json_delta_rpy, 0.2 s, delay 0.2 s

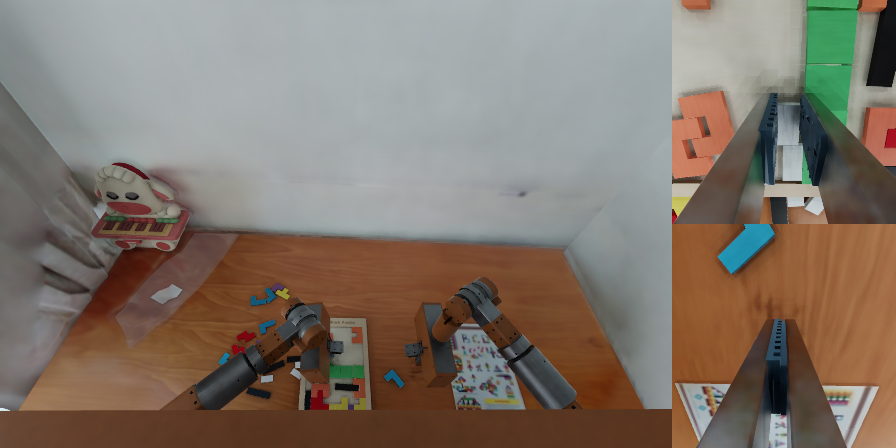R 325 -212 57, 1 3 -100, 100 0 1, 0. L 341 22 28, 0 -21 -98, -100 0 0, 13. Base. Camera 58 -1 885, 66 0 -75, 0 -100 0

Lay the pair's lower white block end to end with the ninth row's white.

{"left": {"position": {"x": -2.3, "y": 2.4, "z": -1.3}, "grip": 0.00}}
